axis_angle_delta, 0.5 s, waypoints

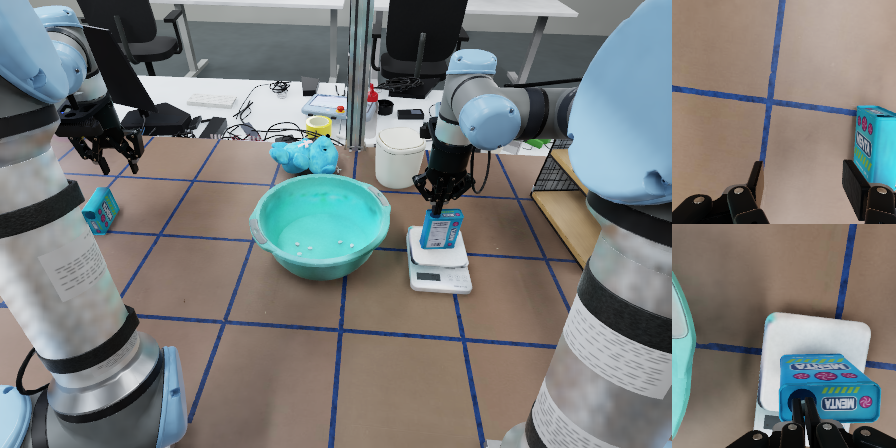R 543 -200 147, 0 0 -100, 14 -99 0, 6. L 571 518 184, 0 0 -100, -14 99 0, 61. Camera -111 -18 674, 74 5 -67, 7 -100 1

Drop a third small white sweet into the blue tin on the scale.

right position: 0.0 -0.3 0.1; rotation: -0.04 -0.73 0.68 0.1; gripper: 4.5
left rotation: -0.13 0.89 0.44 0.1; gripper: 6.1
